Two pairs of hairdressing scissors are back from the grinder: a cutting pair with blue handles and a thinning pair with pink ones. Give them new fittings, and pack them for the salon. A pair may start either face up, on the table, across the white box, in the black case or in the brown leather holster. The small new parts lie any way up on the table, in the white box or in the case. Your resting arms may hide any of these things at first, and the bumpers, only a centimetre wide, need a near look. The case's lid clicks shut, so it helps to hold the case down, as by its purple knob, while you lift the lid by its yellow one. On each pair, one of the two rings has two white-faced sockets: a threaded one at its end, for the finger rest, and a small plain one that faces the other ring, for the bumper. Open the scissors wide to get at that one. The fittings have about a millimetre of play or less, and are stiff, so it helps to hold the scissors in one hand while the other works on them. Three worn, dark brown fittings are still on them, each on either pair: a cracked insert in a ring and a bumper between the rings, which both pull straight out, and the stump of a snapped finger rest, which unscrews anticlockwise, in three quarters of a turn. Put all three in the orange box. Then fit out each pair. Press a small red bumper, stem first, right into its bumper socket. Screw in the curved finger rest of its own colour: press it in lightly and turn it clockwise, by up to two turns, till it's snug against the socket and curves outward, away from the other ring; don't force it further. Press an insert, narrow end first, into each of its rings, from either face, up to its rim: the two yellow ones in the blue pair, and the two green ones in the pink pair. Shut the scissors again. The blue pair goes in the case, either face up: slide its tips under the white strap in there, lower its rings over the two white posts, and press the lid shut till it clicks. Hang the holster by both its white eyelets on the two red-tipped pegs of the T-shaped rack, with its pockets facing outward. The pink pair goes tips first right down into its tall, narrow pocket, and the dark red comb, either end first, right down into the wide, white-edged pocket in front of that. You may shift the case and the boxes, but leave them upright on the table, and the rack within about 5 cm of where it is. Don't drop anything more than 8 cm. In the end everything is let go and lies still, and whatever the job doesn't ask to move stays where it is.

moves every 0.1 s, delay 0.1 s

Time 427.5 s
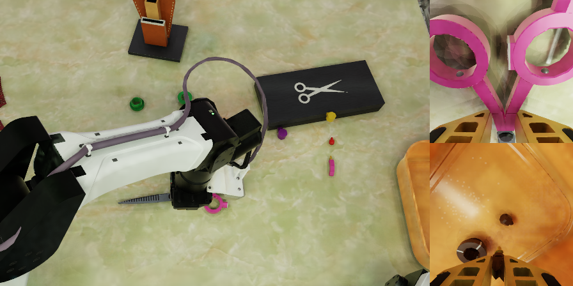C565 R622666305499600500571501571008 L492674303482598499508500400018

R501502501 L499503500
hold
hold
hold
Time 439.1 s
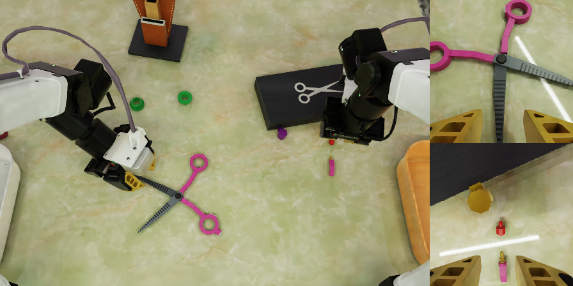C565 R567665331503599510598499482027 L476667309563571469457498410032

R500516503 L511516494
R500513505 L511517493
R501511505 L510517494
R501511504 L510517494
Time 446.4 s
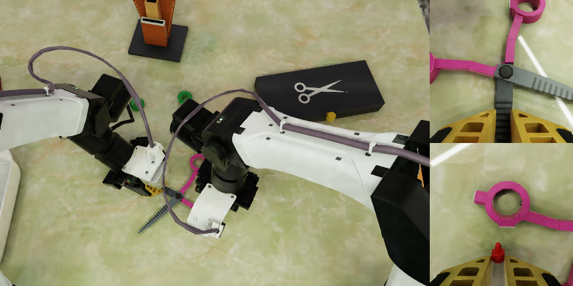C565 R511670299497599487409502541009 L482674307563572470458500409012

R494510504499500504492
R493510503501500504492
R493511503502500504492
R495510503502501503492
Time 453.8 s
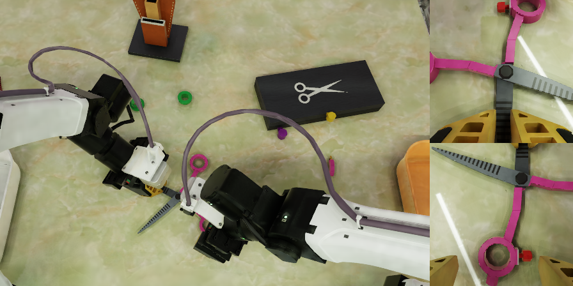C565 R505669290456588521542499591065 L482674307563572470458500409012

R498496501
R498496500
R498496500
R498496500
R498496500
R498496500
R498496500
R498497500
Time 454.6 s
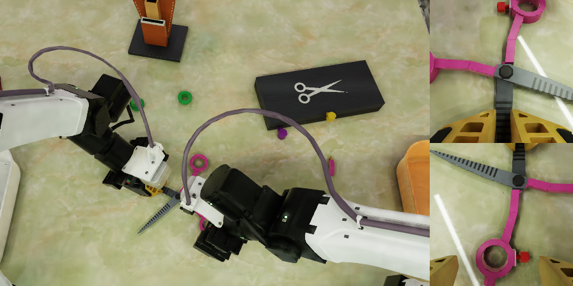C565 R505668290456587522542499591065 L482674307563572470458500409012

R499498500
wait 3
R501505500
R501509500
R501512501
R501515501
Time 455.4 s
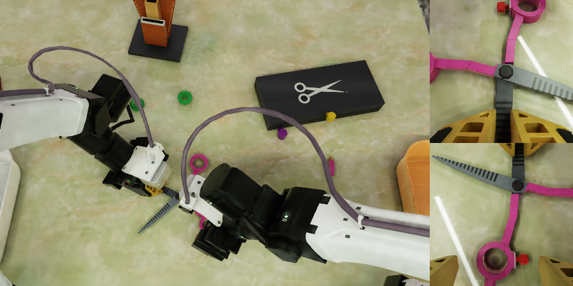C565 R504668291455587522542499591065 L482674307563572470458500409012

R503518501
R505522500
R507525498498500497500
R508525497497499497500
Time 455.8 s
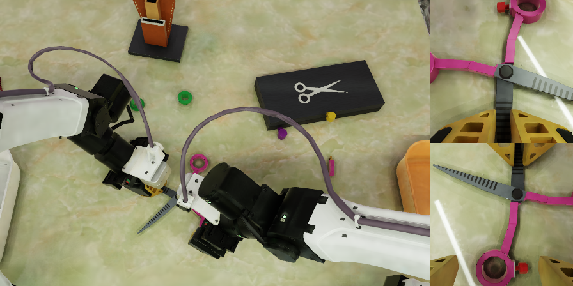C565 R502668292453585523542498591065 L482674307563572470458500409012

R508522497497499497494
R507519497498499497494
R507517497498499497500
R508518497498499497500
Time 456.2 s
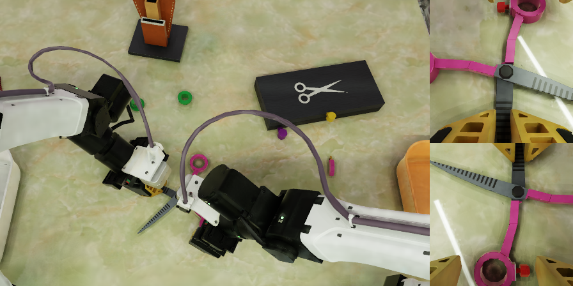C565 R502669292453585524542498591060 L482674307563572470458500409012

R509518497498500497500
R509518497498499496500
R508515497498499496490
R504508499499499498490
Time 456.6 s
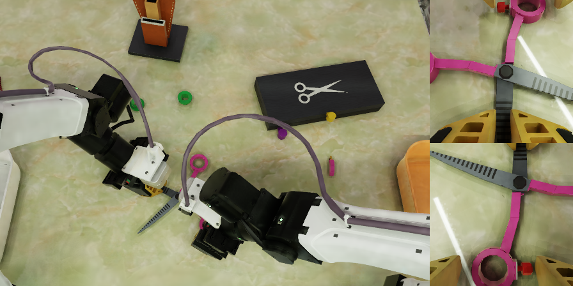C565 R504673291456587522542498591055 L482674307563572470457500409012

R501502500499499500494
R500501498
R500501498
R501501498
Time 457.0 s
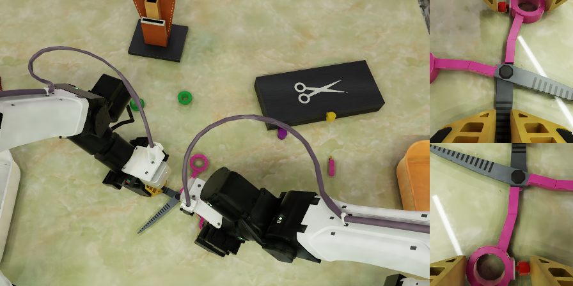C565 R504673291456587522542498591050 L482674307563572470457500410012

R501501498499500500490
R501501498499500500490
R501501499500501499493
R501501500500501499494
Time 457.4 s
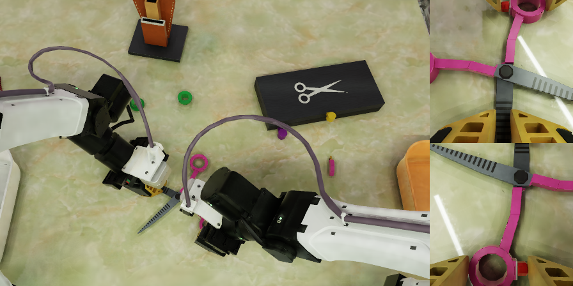C565 R504673291455587521541499591046 L482674307563572470458500409012

R501501500500501499494
R502501501500501499504
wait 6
R501501499500500500515 L500500500500500500522
R501501499500500500515 L500500500500500500522
R501501499500500500510 L500500500500500500517
L502499499
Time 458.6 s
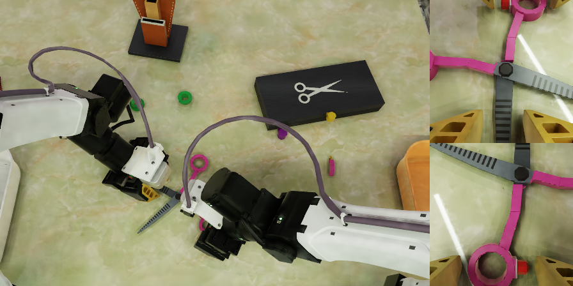C565 R505674291455587521541499591059 L482674307562572470457500410032

R499498501 L502499499
R499498501 L502499499
R499478501 L498474501
R499458500 L494449503
R506456510500505501500 L494456502500496502507
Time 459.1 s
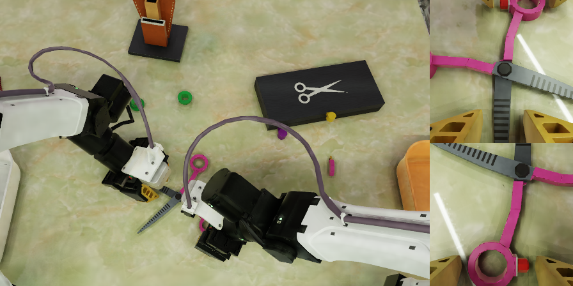C565 R506673290457588520541499591060 L481672306562572469457497410032

R511460520501509502500 L496472502502493505507
R530477533499516499500 L495492494500485513517
R544487540498521496500 L494502489498478520514
R548483547499524498500 L496501492502473524522
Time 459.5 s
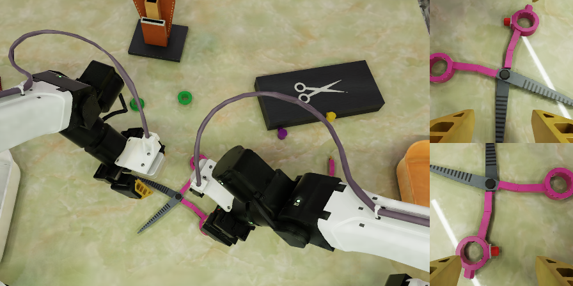C565 R510665298459588525551499586060 L480665306559576475464497407048

R546478550500525499500 L499497499506469525515
R537475544501521500500 L498498504508465526523
R528474536502516500500 L496500505507463527516
R516480520502509500500 L494500507507466523517
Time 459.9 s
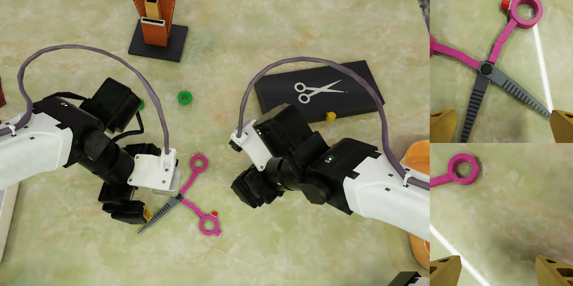C565 R525663313469589533572500570060 L480665300542590488487492401077

R508486509501504500500 L493499508507469520509
R503488504 L493497510507477513500
R500488504 L496495511506485507500
R499487504 L497493510505490503500
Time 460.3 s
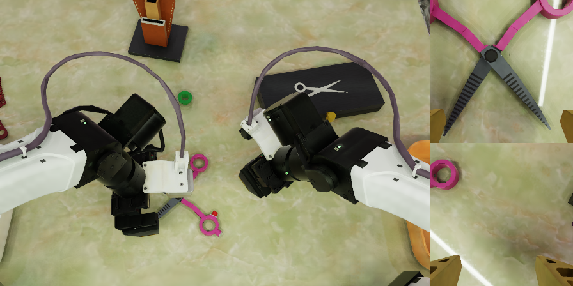C565 R528662315471590533575500566060 L479667299525597498511495401090

R499487505 L499492509505494501500
R499488505503501501500 L500492508505496500500
R500491503 L501492507504497499500
R501494502 L502493506504498499500
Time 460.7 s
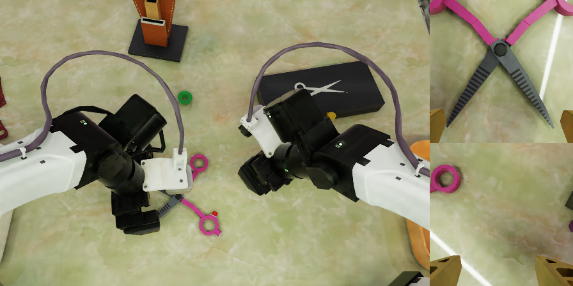C565 R528659316470589534575499566060 L478667300523597501517497401090

R501497501 L502495504
L502497503
L503498503
L503498502
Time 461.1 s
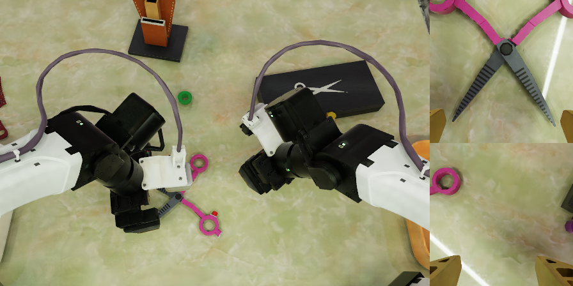C565 R528658316470589535575499566060 L477665301523597503519499402090

L502498502
L502498501
L502498501
L502499501
L502499502
L502499502
L501499501
hold
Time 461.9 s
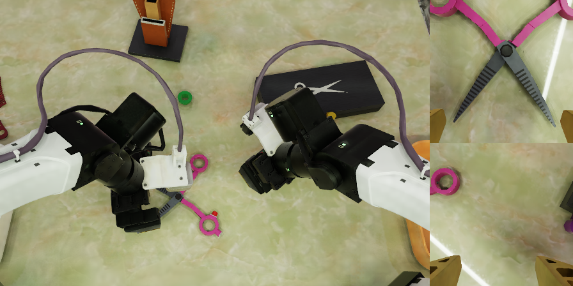C565 R528658316471589536575499566060 L478665301523597504518499402090

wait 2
L506507500500501500500
L510513500499502500500
L512517500
L509517501
L506518501
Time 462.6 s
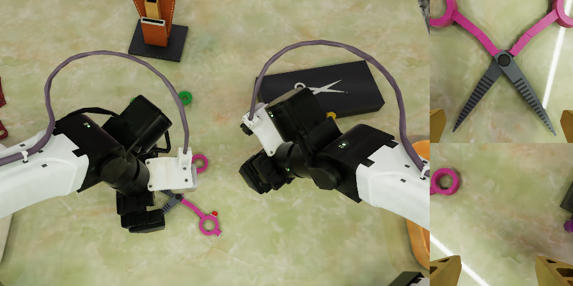C565 R528658316471589536575499566060 L481667301524597504516500401090

L504517501
L503519500
L502520498498500501500
L500520497
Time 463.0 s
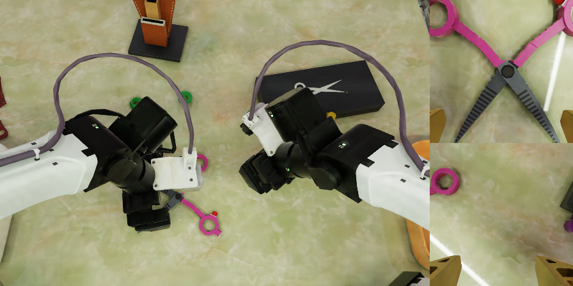C565 R528658316471589536575499566060 L482668303525597505516501401090

L499521495497500502500
L498523494496500503500
L497523493496500503500
L496521493496500503500
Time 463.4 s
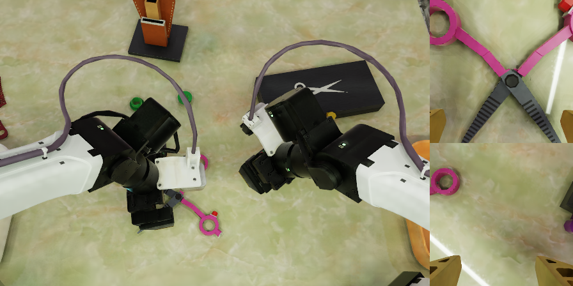C565 R528658316471589536575499566060 L484670304526596506515502401090

L495518492496499503500
L494516492496499503500
L494516492496499503500
L493517492496499503500
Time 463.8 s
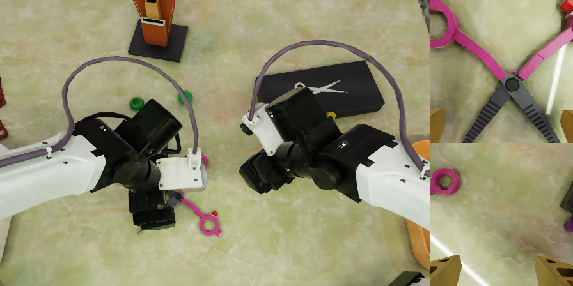C565 R528658316471589536575499566060 L484670304526596506515502401090

L493517492496499503500
L494514493496500503500
L497507496
hold
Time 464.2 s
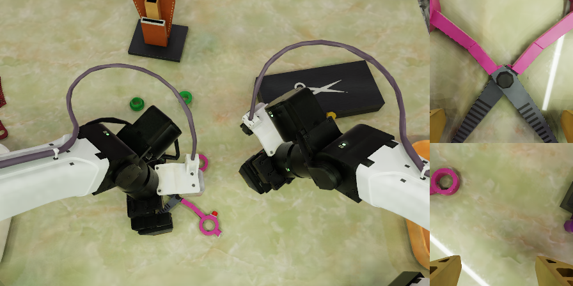C565 R528658316471589536575499566060 L483675302523597503516499401090

hold
hold
L500500499500500500485
L500500499500500500485
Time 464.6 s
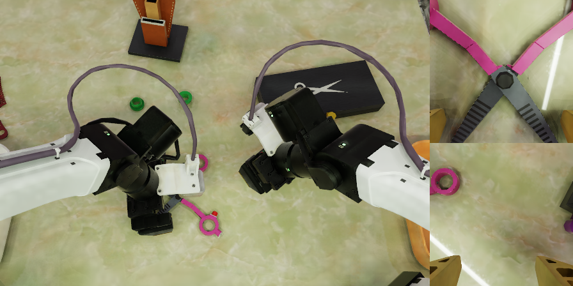C565 R528658316471589536575499566060 L483675302523597503516499401084

L500500499500500500492
hold
hold
hold
L500500500500500500485
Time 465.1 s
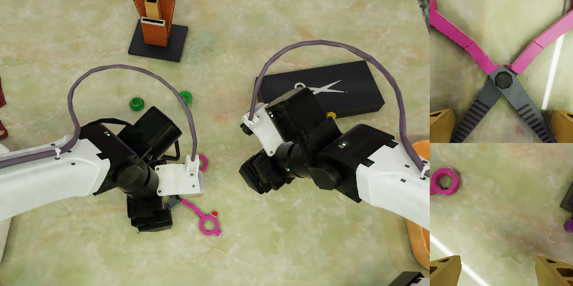C565 R528658316471589536575499566060 L483675301523597503516499401076

L500499500500500500485
L500499501500500500491
L500500500
hold
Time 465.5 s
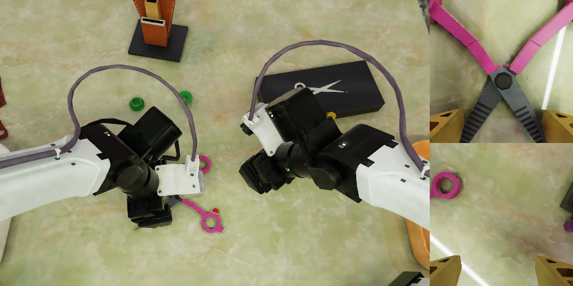C565 R528658316471589536575499566060 L483675301523597503516499401061

hold
L500499500500500500485
L500500500500500500485
L500500500500500500491
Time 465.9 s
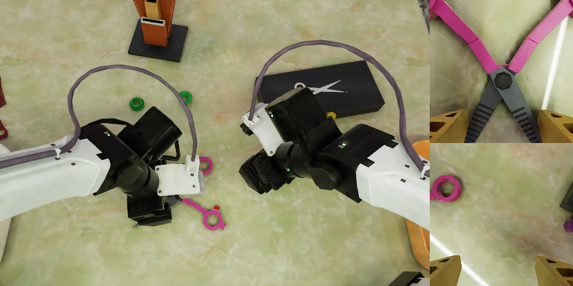C565 R528658316471589536575499566060 L483675302523597503516499401051

hold
hold
hold
L500500500500500500485
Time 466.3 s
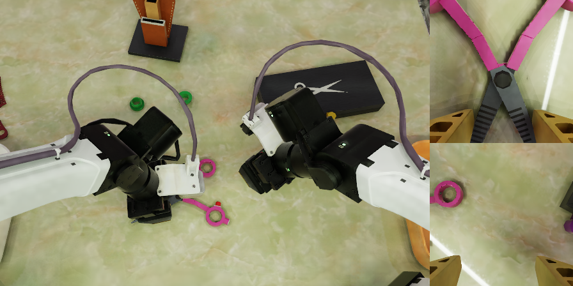C565 R528658316471589536575499566060 L483675302523597503516499401046

L500500500500500500485
L500500500500500500491
hold
hold
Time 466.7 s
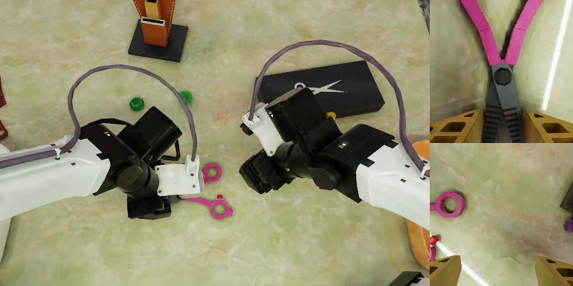C565 R528658316471589536575499566060 L483675302523597503516499401031

hold
L500500500500500500485
L500500500500500500485
L500500500500500500491
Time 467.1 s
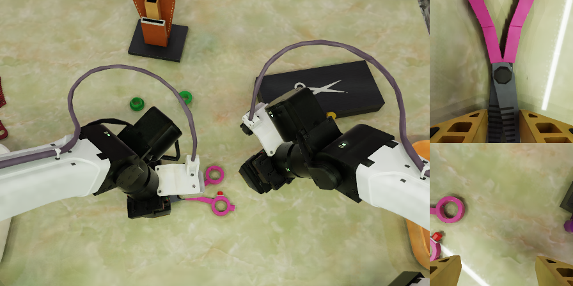C565 R528658316471589536575499566060 L483675302523597503516499401021

hold
hold
hold
L500500500500500500485
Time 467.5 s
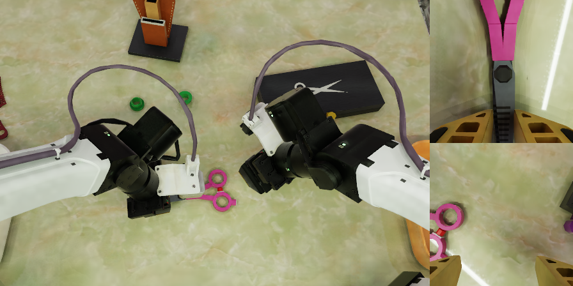C565 R528658316471589536575499566060 L483675302523597503516499401016

L500500500500500500485
L500500500500500500486
L500500500500500500486
L500500500500500500486
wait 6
L500500500500500500522
L500500500500500500522
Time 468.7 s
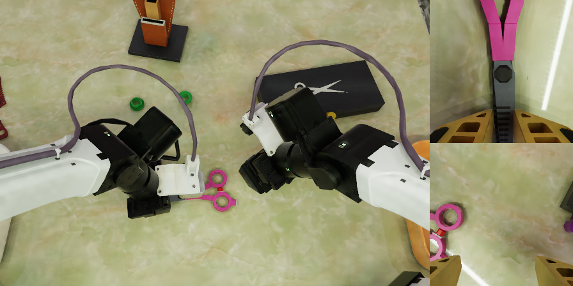C565 R528658316471589536575499566060 L483675302523597503516499401018

L500500500500500500518
hold
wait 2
R512503500498508499495 L500477500
R525505500497516499495 L500455500
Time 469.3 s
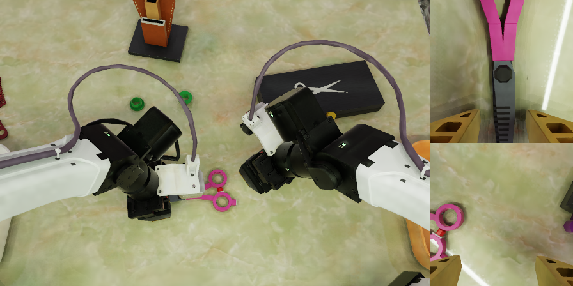C565 R528658316471589536576499565059 L483675301523597503516499401036

R549509499495530498485 L501459513500498501500
R570515495491542497487 L503470525501495501500
R583522490488549495481 L496487543498491506500
R586525486485552495488 L488498557495487510500
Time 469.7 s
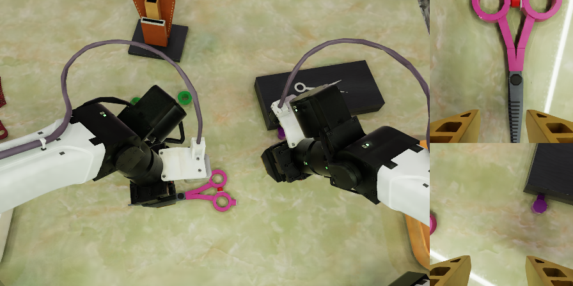C565 R540657320479588543591502541041 L486664307525597505517501401036

R574524482485545495488 L481496569495485512507
R561522480486537495494 L476491570496485513507
R538517480489523495500 L469490563496485513506
R522515480490513496500 L463493558494486514500
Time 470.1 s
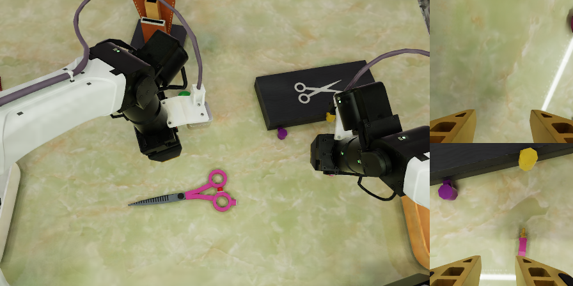C565 R561661321498591541600503498026 L484663330518598506532500405043

R513514481491506496500 L455499550492485515500
R511513481492504496500 L450503547490485515500
R510513481492503495500 L453504533490488513500
R510513481492502495500 L457505521491490512500
